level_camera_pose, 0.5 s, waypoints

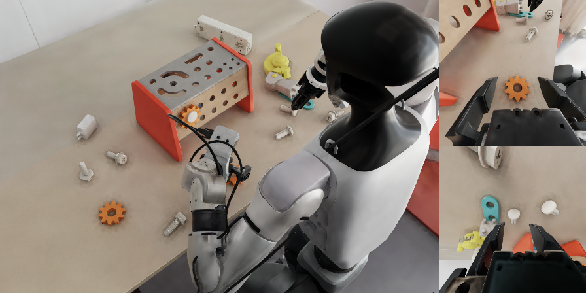R 194 727 724, -31 94 15, -49 -2 -87, 44. L 29 734 541, 41 61 67, 86 -1 -51, 71. Camera 780, 0 78 62, 100 0 0
R548682431469594515451498413044 L507684385541561567586499449071

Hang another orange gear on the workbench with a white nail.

R550683431472595515450499413045 L507684385541562567586498449072
